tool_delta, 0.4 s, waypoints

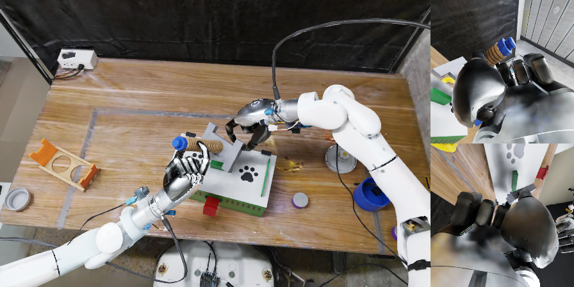R 68 777 398, -21 94 -27, 62 -8 -78, 24, tips -27 -144 238, -26 -178 239, -7 -144 142, 13 -146 137, 32 -150 128. L -63 713 362, 5 -16 99, 83 -55 -13, 33, tips -34 148 232, -35 192 234, -12 153 144, 5 159 133, 24 162 123. Camera 1038, 0 89 46, 100 0 0

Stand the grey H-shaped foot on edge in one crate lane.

R500500501500500500476t500500500i500500500 L501502497556500486467i500501500
